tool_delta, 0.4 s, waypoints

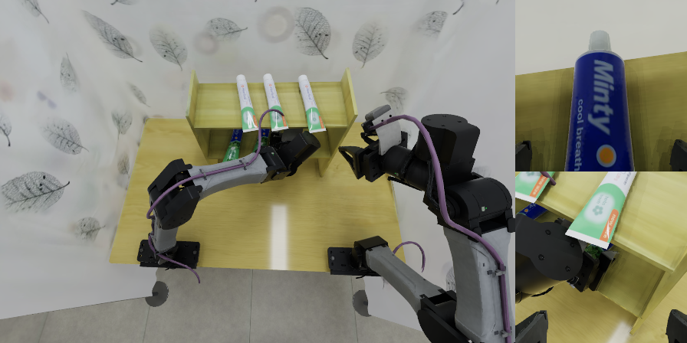R 206 488 279, -46 56 69, 84 1 55, 59. L 93 698 434, 16 51 85, 98 0 -18, 69. Camera 896, -2 92 40, 100 2 0

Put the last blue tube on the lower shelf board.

R500500500500500500499 L498499500502499501501
